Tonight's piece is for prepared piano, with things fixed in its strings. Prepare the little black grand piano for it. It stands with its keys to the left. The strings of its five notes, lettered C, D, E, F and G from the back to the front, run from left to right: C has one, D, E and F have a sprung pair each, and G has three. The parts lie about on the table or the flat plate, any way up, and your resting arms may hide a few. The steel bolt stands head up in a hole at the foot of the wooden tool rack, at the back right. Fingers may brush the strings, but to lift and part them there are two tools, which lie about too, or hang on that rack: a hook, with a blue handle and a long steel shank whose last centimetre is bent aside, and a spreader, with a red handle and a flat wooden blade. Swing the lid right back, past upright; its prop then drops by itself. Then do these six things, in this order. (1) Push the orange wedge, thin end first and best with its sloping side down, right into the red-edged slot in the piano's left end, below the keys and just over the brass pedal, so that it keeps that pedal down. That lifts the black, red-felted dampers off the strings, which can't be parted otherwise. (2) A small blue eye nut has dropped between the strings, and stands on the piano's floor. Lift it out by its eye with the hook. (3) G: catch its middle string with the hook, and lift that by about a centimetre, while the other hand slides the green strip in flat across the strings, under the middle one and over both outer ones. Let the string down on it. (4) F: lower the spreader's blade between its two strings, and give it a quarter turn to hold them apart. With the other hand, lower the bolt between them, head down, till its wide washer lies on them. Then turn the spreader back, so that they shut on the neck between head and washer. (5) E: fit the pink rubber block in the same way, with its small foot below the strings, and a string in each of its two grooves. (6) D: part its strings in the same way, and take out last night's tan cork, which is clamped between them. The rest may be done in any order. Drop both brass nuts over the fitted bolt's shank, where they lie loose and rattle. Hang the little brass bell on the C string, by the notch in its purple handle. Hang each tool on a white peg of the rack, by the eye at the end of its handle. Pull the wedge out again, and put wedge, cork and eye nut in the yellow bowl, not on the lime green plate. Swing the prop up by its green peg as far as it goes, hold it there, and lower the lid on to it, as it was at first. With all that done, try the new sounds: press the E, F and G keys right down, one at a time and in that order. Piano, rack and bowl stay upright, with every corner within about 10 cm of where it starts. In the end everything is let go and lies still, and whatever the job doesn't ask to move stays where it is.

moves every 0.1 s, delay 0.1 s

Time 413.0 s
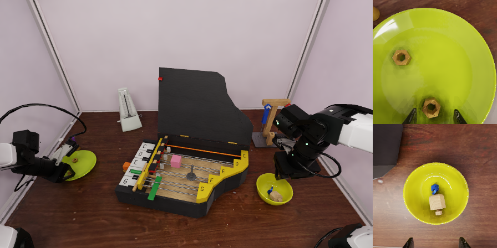C538 R575624341498598518600500508045 L390652366520585549592500462038

L498503506
L498503505
L498504505
L498504505
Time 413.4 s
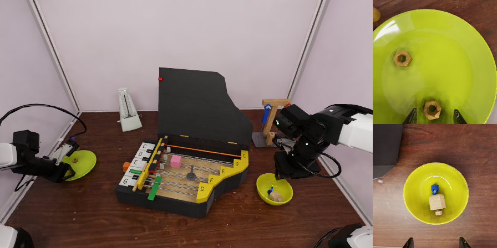C538 R575624341498598518600500508045 L390652367520585550592501462038

L498504505
L498504504
L498503504
L498503504
L499503504
L498503504
L498503504
L498503504
L498503504
L498503504
L498503504
L499502503
L499501502
hold
